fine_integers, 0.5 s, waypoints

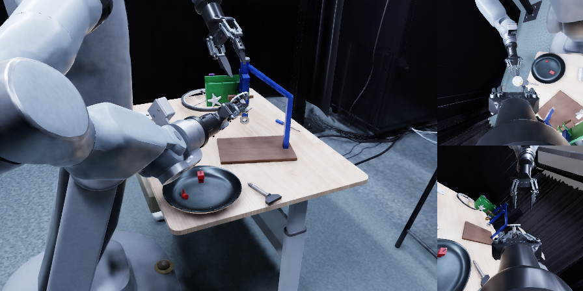R 345 -153 260, 86 51 -5, 37 -55 74, 14. L 347 -103 343, 12 -71 -70, -27 65 -71, 59. Camera -24 -905 628, 33 81 -49, 93 -38 -1
34451,-15328,25990,16445,13609,20136,1364,34729,-10327,34276,4742,-28553,12214,5865

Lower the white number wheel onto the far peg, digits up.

35003,-15668,27916,16384,12307,20525,0,34700,-10331,34272,4734,-28578,12191,5936
